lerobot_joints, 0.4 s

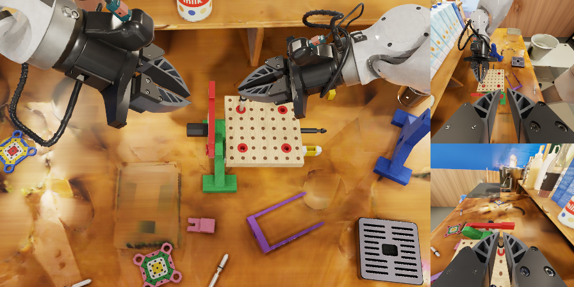R joints 26 -56 -62 -85 96 -25 46, 459 -34 202, 2 89 -45, 100 -2 2, 7. L joints -54 -34 45 -108 -79 23 -58, 360 74 350, -1 -69 -72, -100 1 1, 22. Camera 94 39 784, 42 -1 -91, -4 -100 0
{"right_j1.pos": 26.0, "right_j2.pos": -56.2, "right_j3.pos": -62.3, "right_j4.pos": -85.2, "right_j5.pos": 96.0, "right_j6.pos": -25.0, "right_j7.pos": 46.5, "right_grip.pos": 8, "left_j1.pos": -54.4, "left_j2.pos": -33.6, "left_j3.pos": 45.2, "left_j4.pos": -107.8, "left_j5.pos": -79.0, "left_j6.pos": 23.1, "left_j7.pos": -58.1, "left_grip.pos": 24}

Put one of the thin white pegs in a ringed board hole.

{"right_j1.pos": 24.8, "right_j2.pos": -56.5, "right_j3.pos": -62.4, "right_j4.pos": -84.9, "right_j5.pos": 95.6, "right_j6.pos": -25.8, "right_j7.pos": 45.8, "right_grip.pos": 3, "left_j1.pos": -54.4, "left_j2.pos": -33.6, "left_j3.pos": 45.2, "left_j4.pos": -107.8, "left_j5.pos": -79.0, "left_j6.pos": 23.1, "left_j7.pos": -58.1, "left_grip.pos": 23}
